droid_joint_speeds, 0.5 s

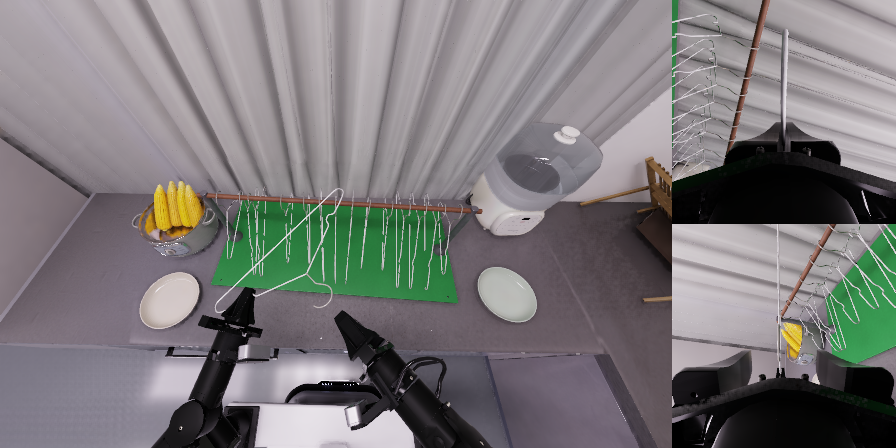R joints 65 67 -89 -33 47 -72, 220 -30 417, 75 62 -21, -1 -31 -95, 60. L joints -38 52 -50 88 25 -15, 290 187 352, 97 -23 8, 0 33 95, 2. Camera 150 -9 865, 53 0 -85, 0 -100 0

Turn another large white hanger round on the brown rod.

[-0.28, 0.22, -0.12, 0.32, -0.24, -0.30, 0.30, 0.00, 0.00, 0.00, 0.00, 0.00, 0.00, 1.00]
